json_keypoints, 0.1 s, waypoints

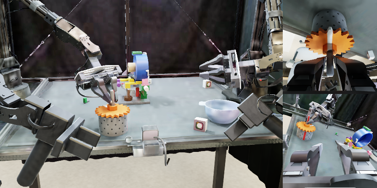R -216 -194 182, 36 91 -19, 88 -26 39, 31. L -229 100 104, -54 -39 -75, 58 -82 1, 12. Camera -1022 106 369, 95 -11 -30, -12 -99 0
{"right": {"points": [-259.2, -303.3, 205.0, -238.6, -187.0, 171.9, -193.5, -200.5, 191.9]}, "left": {"points": [-164.8, 146.4, 193.7, -219.9, 86.6, 104.0, -238.5, 113.1, 103.6]}}

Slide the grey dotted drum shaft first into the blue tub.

{"right": {"points": [-259.8, -302.2, 204.7, -237.8, -186.3, 171.3, -193.3, -200.1, 191.0]}, "left": {"points": [-156.4, 144.6, 234.2, -217.1, 87.3, 147.4, -227.2, 104.4, 145.5]}}
